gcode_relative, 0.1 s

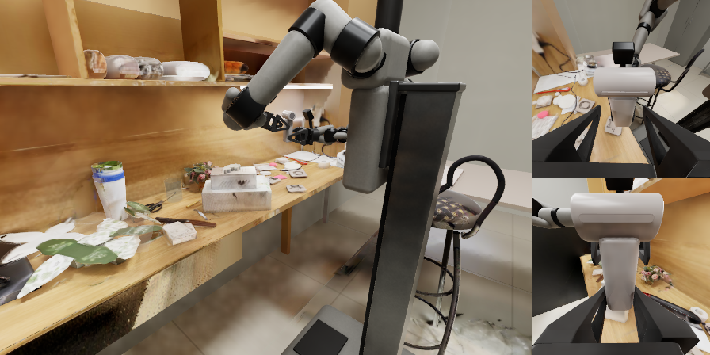R 368 -108 261, 47 88 0, 88 -47 -1, 36. L 380 -90 307, -44 -84 -31, -89 46 0, 65. Camera -285 767 456, 63 -71 -33, -75 -66 0

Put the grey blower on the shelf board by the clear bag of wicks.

T1 G91 G1 X0.0 Y0.0 Z0.0 A0.0 B0.0 C0.0 S0.0
T2 G91 G1 X-1.5 Y-2.1 Z-0.6 A0.0 B0.0 C0.0 S64.9
